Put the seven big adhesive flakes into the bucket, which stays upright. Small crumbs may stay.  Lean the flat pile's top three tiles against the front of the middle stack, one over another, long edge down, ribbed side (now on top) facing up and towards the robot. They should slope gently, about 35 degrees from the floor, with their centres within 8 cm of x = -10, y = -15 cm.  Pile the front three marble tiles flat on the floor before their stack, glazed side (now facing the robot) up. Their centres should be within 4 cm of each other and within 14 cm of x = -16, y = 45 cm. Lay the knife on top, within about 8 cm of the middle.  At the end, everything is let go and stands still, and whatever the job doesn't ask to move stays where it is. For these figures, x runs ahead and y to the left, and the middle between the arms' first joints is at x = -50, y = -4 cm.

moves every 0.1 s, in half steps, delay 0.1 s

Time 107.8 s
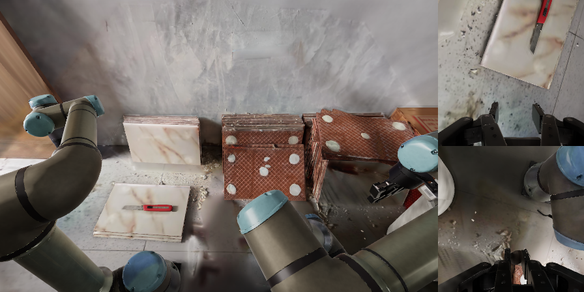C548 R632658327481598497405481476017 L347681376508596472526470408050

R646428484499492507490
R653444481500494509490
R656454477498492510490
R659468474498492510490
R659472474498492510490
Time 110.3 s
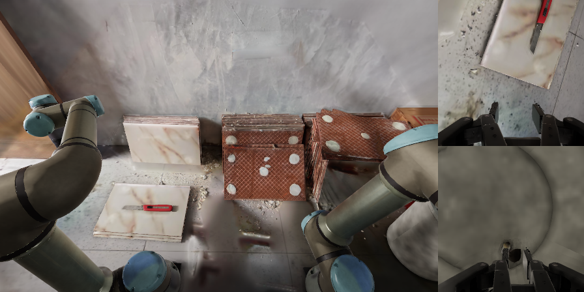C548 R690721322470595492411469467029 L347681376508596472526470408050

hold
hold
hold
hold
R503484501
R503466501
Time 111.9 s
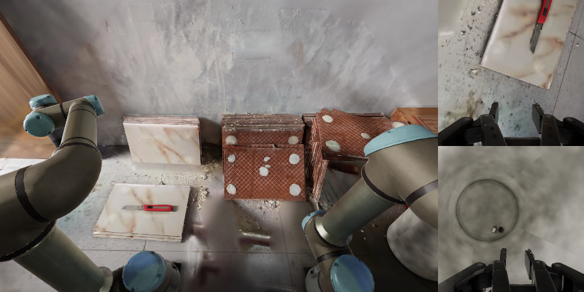C548 R695659320469595493411469467028 L347681376508596472526470408050

R432376506498510496493
R400412518499516494493
R361472534498526492494
R348502541498528492500
R339528545498528492500
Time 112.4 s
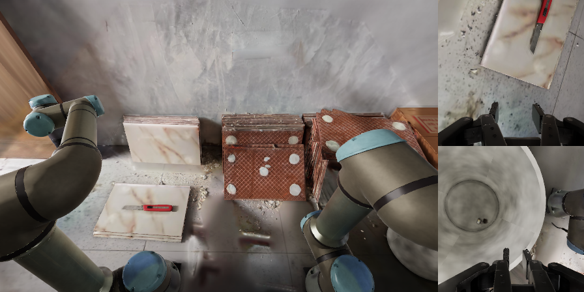C548 R672642325473596495406473480021 L347681376508596472526470408050

R341532544497528490500
R346550540497528490500
R350562535497528490500
R358580527498526492500
R363590525498526492500
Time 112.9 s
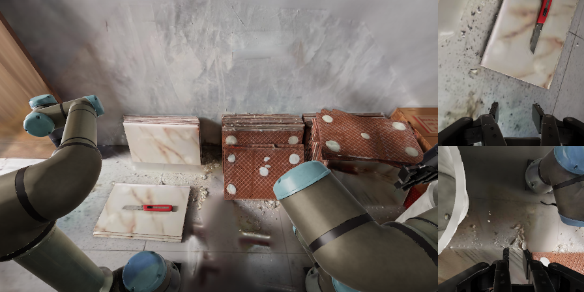C548 R637654334480598499402480502021 L347681376508596472526470408050

R366600521498524492500
R367602520498524492500
R367602520498524492500
R369602519498526492500
R367602520498526492500
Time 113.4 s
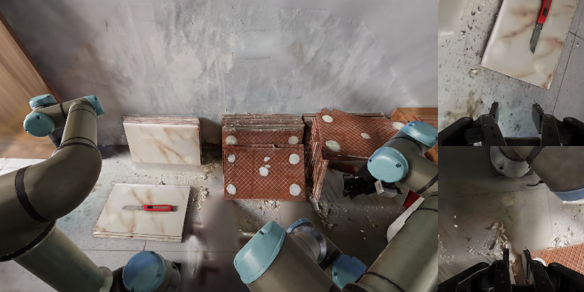C548 R607677339486599501403486521021 L347681376508596472526470408050

R367602520496526493500
R369602519496524493500
R369602519496524493500
R368604517498524492500
R368604517498526492500
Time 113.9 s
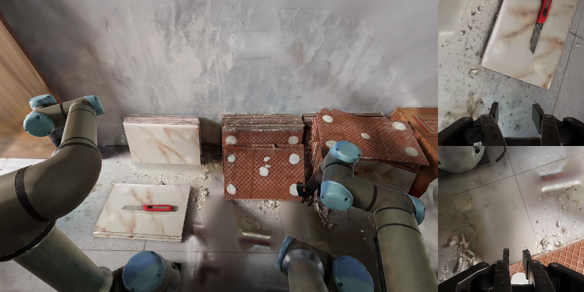C548 R577700344493600501409493540021 L347681376508596472526470408050

R370606517497526490500
R375606517496524491500
R393606512496520493500
R411604510497518495500
R444580505498514496500
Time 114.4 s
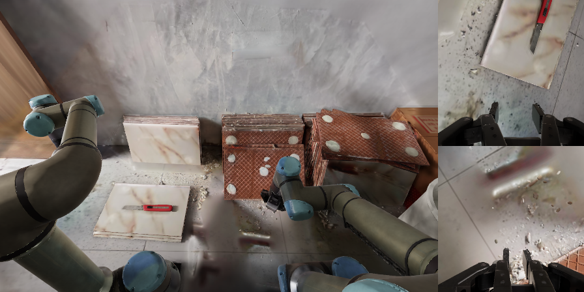C548 R551723348499600501417499556021 L347681376508596472526470408050

R463560502498508496500
R487530500
R495522498
R501510497
R501510497
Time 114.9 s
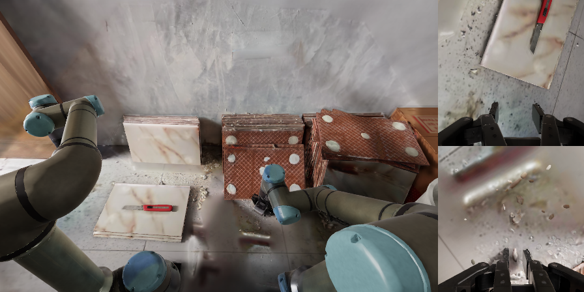C548 R546731349500600500419500559021 L347681376508596472526470408050

R501504497
R501504497
hold
hold
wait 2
R499500498500500500478
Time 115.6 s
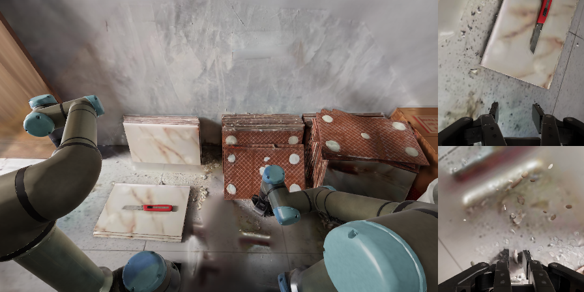C548 R546732348500600500419500559021 L347681376508596472526470408050

R499500498500500500478
R500500500500500500478
R501498502500500500493
R501498502500500500494
R500498500500500500494
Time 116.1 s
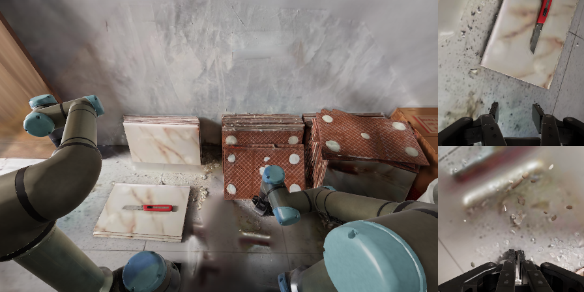C548 R546732348500600500419501559006 L347681376508596472526470408050

R501492502
R501486502
R501464502
R500448500
R499458503
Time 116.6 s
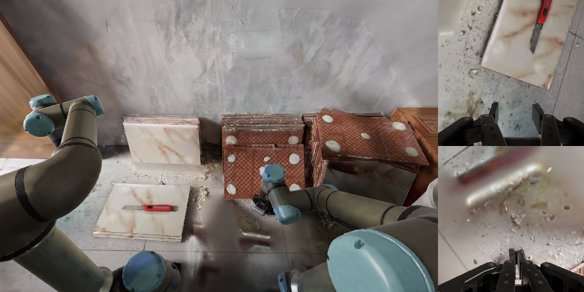C548 R547727348500600500419500559006 L347681376508596472526470408050

R500482500
hold
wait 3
R508486498
R519470498501496502494
R550432493502490504494
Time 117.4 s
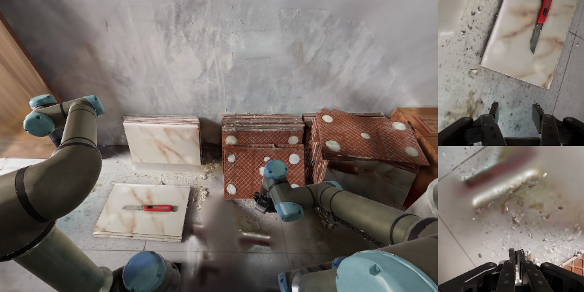C548 R548722348500600500419500559006 L347681376508596472526470408050

R575406490501484506494
R608392483502478508494
R625398482503476510494
R637402480504474509494
R637404480504474509494
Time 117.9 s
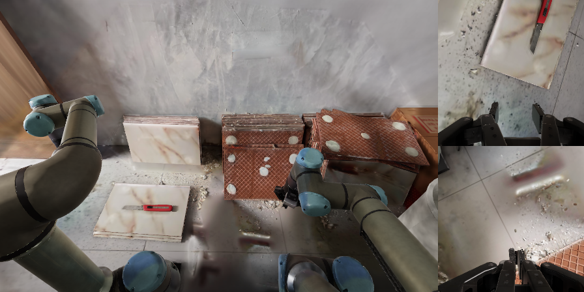C548 R572701344494600500411495545006 L347681376508596472526470408050

R639404479504474507494
R639404479503474510494
R641404478502474508494
R639406479503474510494
R640406476504474507494
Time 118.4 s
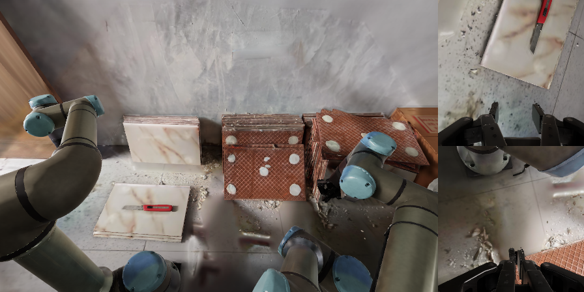C548 R603679339487599500404488525006 L347681376508596472526470408050

R640406476503474510494
R640406476502474508494
R641406478502474508494
R643410475502472508494
R647414473503472510494
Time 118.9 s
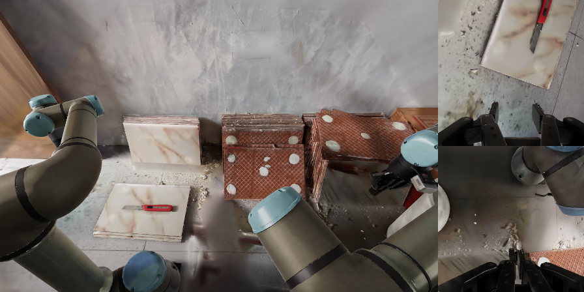C548 R635658333481598499402481504006 L347681376508596472526470408050

R651430468503472510494
R654440465503472510494
R658458459503470510494
R661466457503470510494
R658492459503470510494
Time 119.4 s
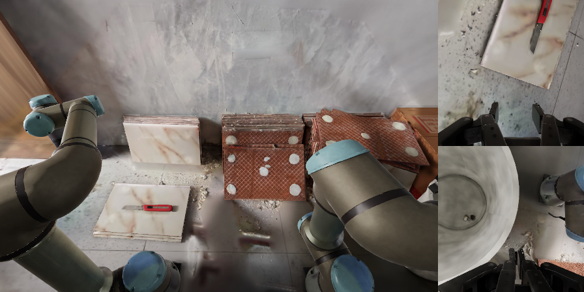C548 R670645325474596495406473481006 L347681376508596472526470408050

R652508461503472510494
R615566475502480508494
R583610488500486504494
R542656504
R527664509
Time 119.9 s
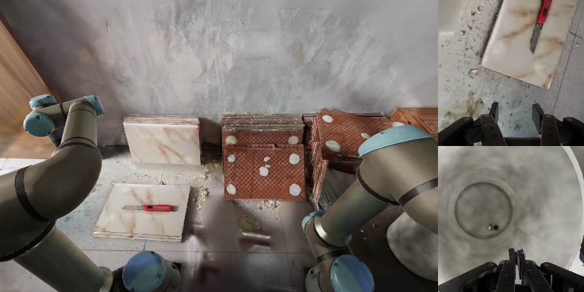C548 R695661320470595492411469467006 L347681376508596472526470408050

R512672512
R511670513
R496662511
R481654507
R465634501
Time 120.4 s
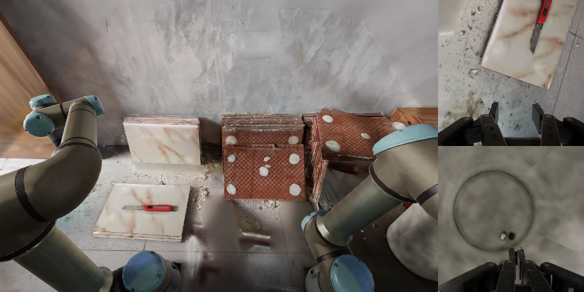C548 R696698322470595492411469467006 L347681376508596472526470408050

R459622498
R469590500
R480570501
R492548502
R494544501
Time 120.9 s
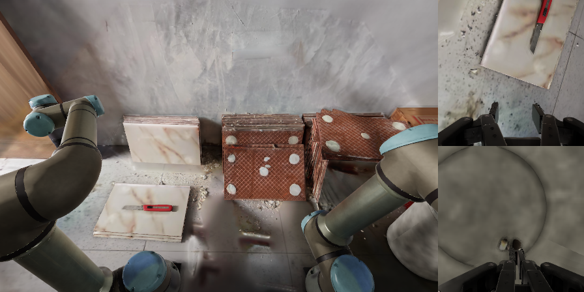C548 R690718322470595492411469467006 L347681376508596472526470408050

R498526501500500500518
R498512501501500502518
R498502501501500502518
R498500501501500502509
hold
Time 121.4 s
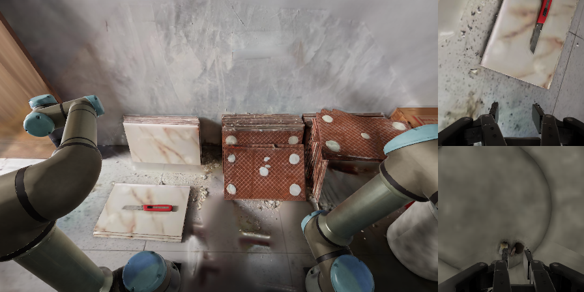C548 R689722322469595492411468467024 L347681376508596472526470408050

hold
hold
hold
R502484499
R503466501
R519422502
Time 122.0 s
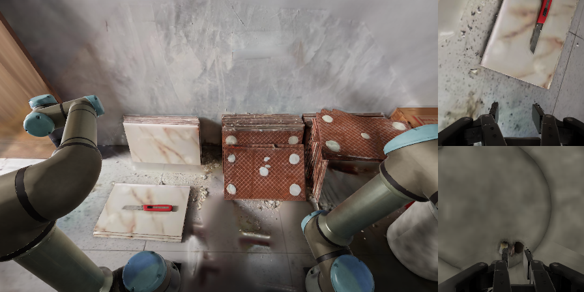C548 R690719322469595492411468467024 L347681376508596472526470408050

R533392504
R542356504
R538344501
R520332495
R503332492
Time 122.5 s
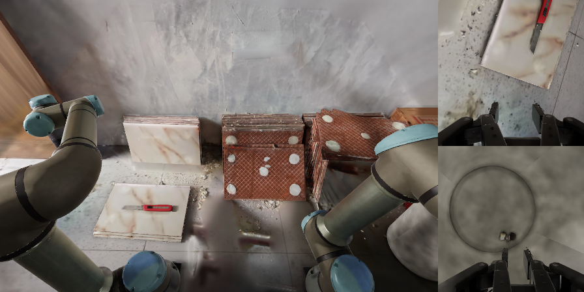C548 R697689323469595492411468467024 L347681376508596472526470408050

R489332487
R488332488
R474338493501504497500
R460346500500508496500
R419394522499518494500
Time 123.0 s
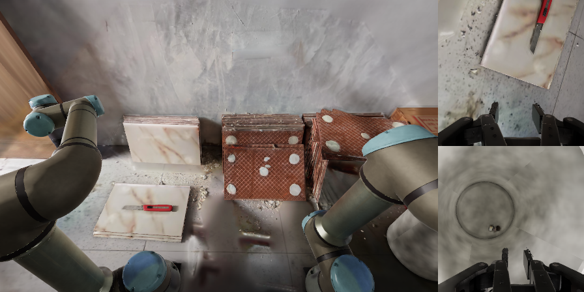C548 R692652321470595493410469468024 L347681376508596472526470408050

R387436537496526493500
R355492555496534491500
R348512558496536491500
R346538557497536490500
R346546555497536490500
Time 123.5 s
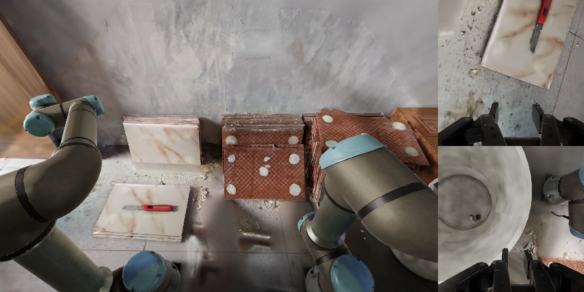C548 R663647332475597497404475492024 L347681376508596472526470408050

R354568547497536490500
R360580542496534491500
R365596534496534491500
R369600533496532491500
R370606530497534490500
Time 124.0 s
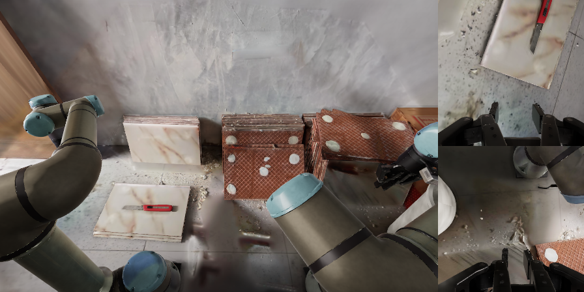C548 R631666341482598500404482520024 L347681376508596472526470408050

R372604529497532490500
R370606530497532490500
R372604529496532491500
R372606529496532491500
R371604527496534493500
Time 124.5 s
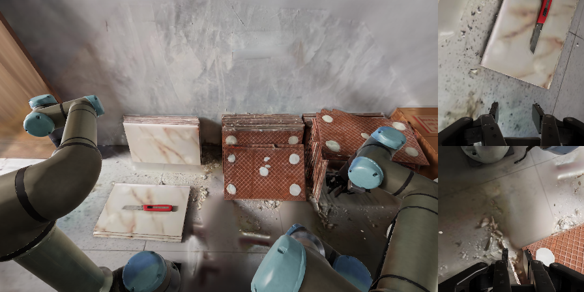C548 R602689348490599502411490544024 L347681376508596472526470408050

R371606527498532492500
R371606527497534490500
R374608528496532491500
R375610526496532491500
R394610520496526493500
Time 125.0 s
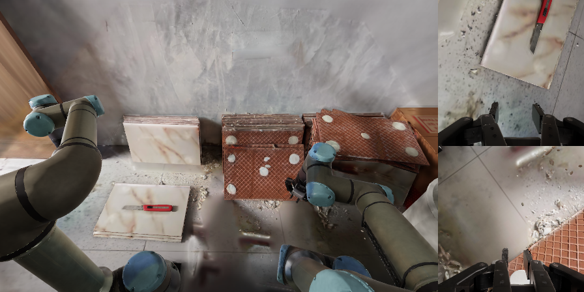C548 R573713355496600501425497566024 L347681376508596472526470408050

R412606516496524493500
R445582511498516496500
R464560504499510498500
R487534500
R495522498
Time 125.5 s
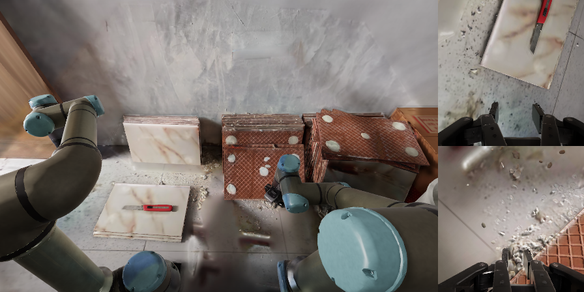C548 R560730358500600500433499574024 L347681376508596472526470408050

R499510498
R501508497
R501504497
R501502497
hold
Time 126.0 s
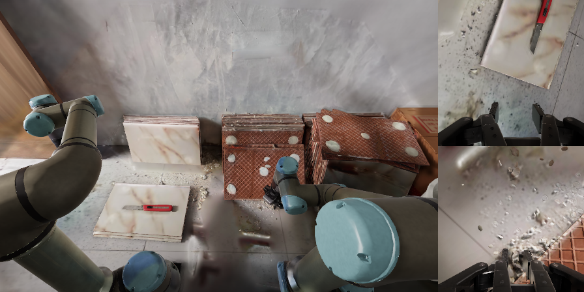C548 R560732358500600500433500574024 L347681376508596472526470408050

hold
R499500498499500498476
R499500498499500498476
R499500498500500500476
R501500502500500500490
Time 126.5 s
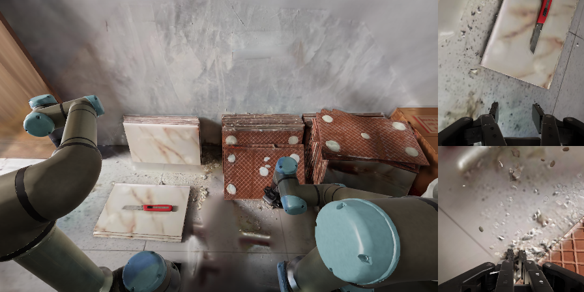C548 R560732357500600500433500574010 L347681376508596472526470408050

R499500503500500500490
R498500501500500500490
R500494500
R500486500
R502466499
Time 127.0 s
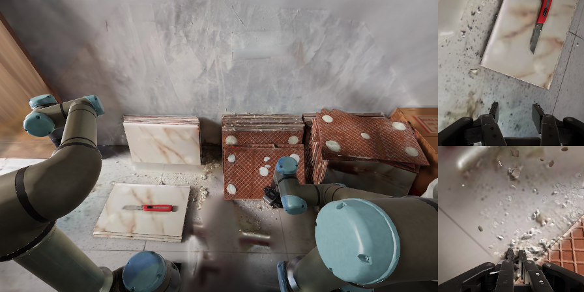C548 R560731357500600500433500574010 L347681376508596472526470408050

R501448502
R501458502
R499480503
hold
hold
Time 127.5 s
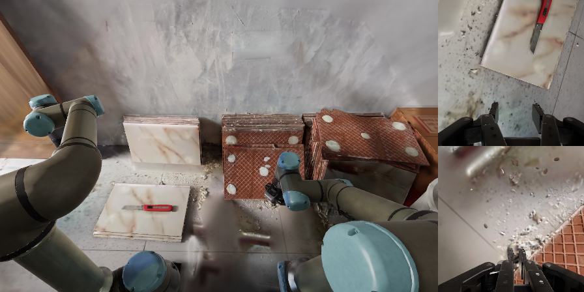C548 R560724358500600500433500574010 L347681376508596472526470408050

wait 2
R508486498
R516470497500496500490
R544432490502488504490
R566408485503480505490
R599392479504474507490
R615396475504470507490
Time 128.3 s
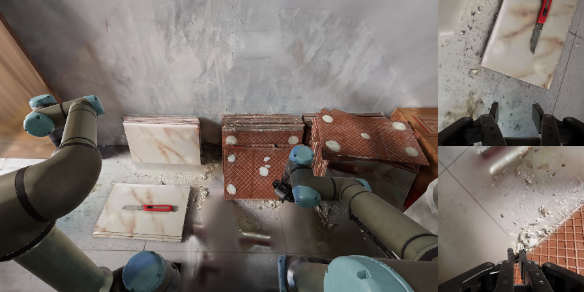C548 R571710355497600500426498567010 L347681376508596472526470408050

R629398473504468509490
R631400472504466509490
R630402470504466509490
R630402470504466509490
R630402470504468509490
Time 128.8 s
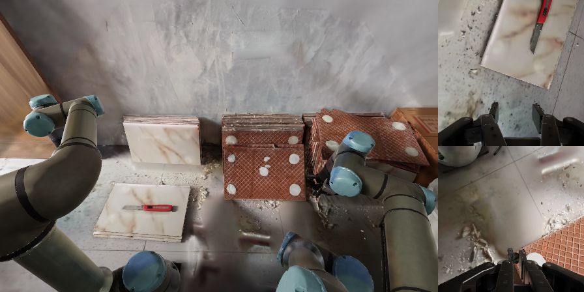C548 R600687348490599502411490545010 L347681376508596472526470408050

R630402470504468509490
R629402468504468507490
R630402470502466508490
R630402470502466508490
R632404469503466510490
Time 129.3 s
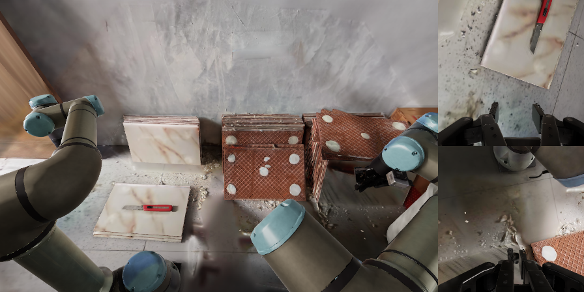C548 R630665341482598500404483520010 L347681376508596472526470408050

R634412464504466509490
R638418459503466510490
R644434452503466510490
R648446448503464510490
R650464442504464509490
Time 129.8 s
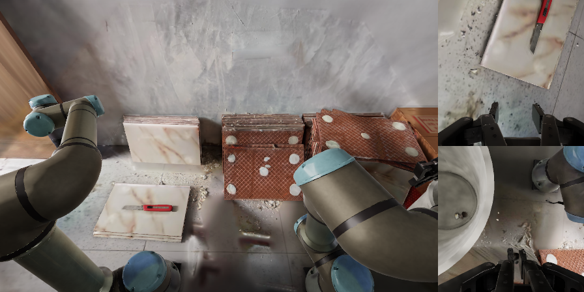C548 R661647332475597497403475493010 L347681376508596472526470408050

R652470442504462509490
R643502446503466510490
R632528451502468508490
R592588471501480506490
R565624486502488504490
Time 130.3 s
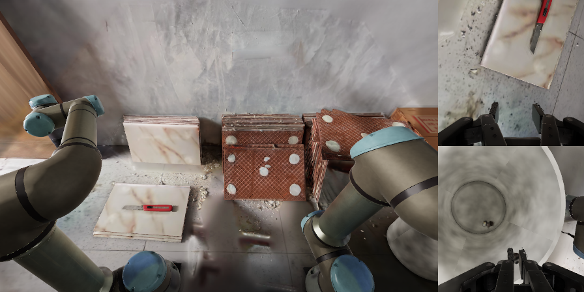C548 R692649321470595492410470468010 L347681376508596472526470408050

R528658502
R521662506
R509666509
R507666510
R490656507
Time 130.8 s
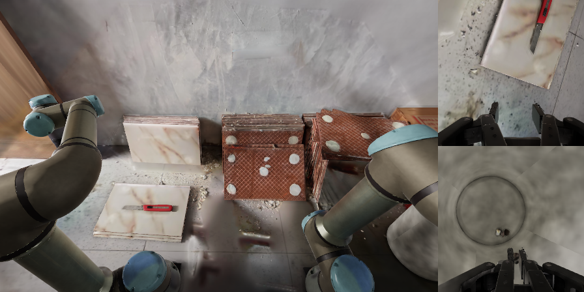C548 R697686322470595492411469467010 L347681376508596472526470408050

R477648502
R464626500
R461614497
R470584497
R481566498
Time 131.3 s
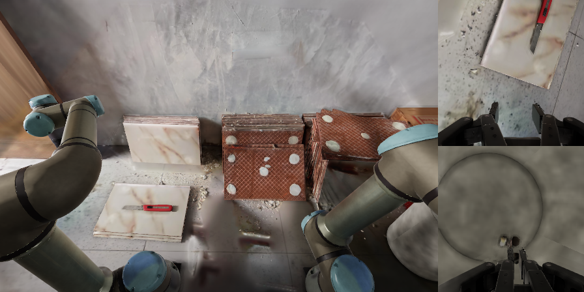C548 R691714322470595492411469467010 L347681376508596472526470408050

R493546499
R496542500
R497524499500500500514
R497510499500500500514
R497500499500500500514
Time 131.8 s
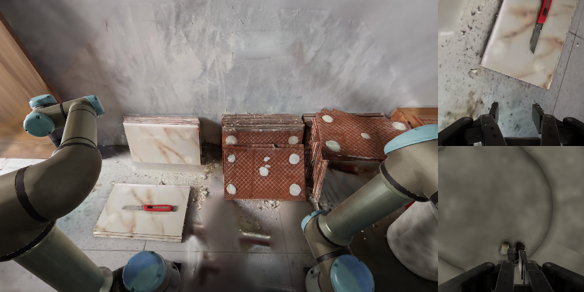C548 R690721322470595492411469467017 L347681376508596472526470408050

R498500501500500500506
hold
hold
hold
hold
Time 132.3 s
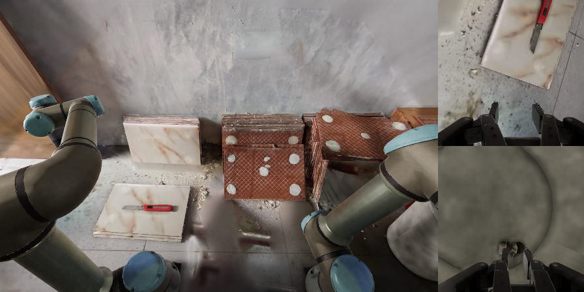C548 R690722322469595492411469467024 L347681376508596472526470408050

R500484500
R502466499
R519424502
R533396504
R543362501
R539350499
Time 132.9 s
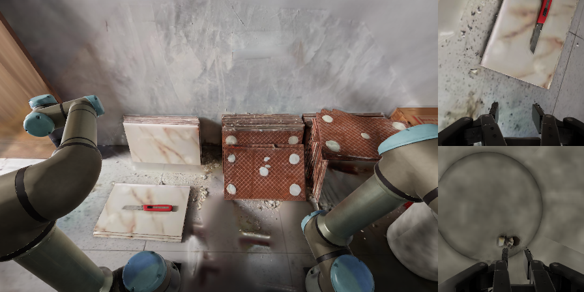C548 R694705323469595492411468467024 L347681376508596472526470408050

R523336493
R506334490
R493334486
R490336485
R478340486499504498500
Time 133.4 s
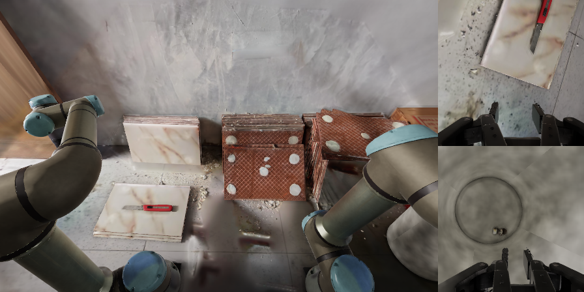C548 R695667321469595492411468467024 L347681376508596472526470408050

R465344488499508498500
R426384498496524495500
R393424508495538494500
R357480521492552493500
R348506525494558492500
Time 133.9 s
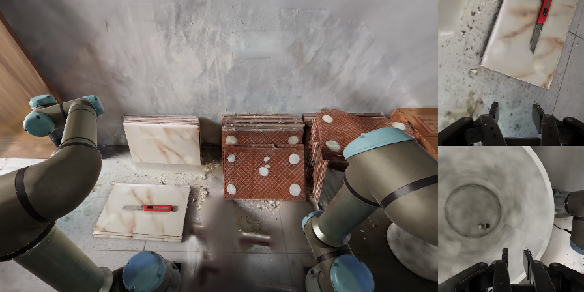C548 R677644321471596496405471487024 L347681376508596472526470408050

R344536527492564493500
R349548527491568491500
R372580525491572491500
R392602521490576489500
R422626518490578489500
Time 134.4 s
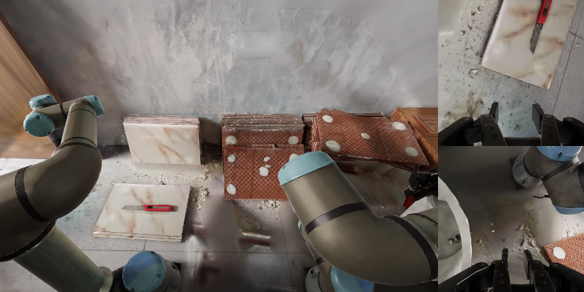C548 R645658327478597503411479541024 L347681376508596472526470408050

R435636516488578490500
R447644515490578489500
R447644515490578489500
R447644515490578489500
R446644513488578490500
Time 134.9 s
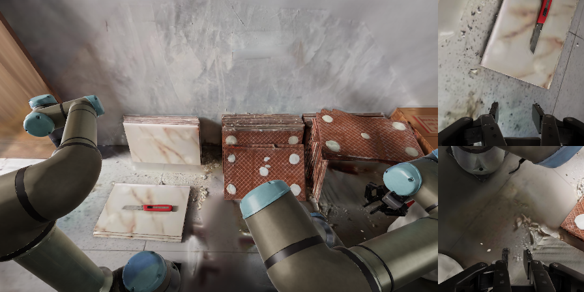C548 R632690330489599506451490587024 L347681376508596472526470408050

R448646512488578490500
R448646512490576489500
R456640510491564491500
R463630507492554493500
R479594503494534496500
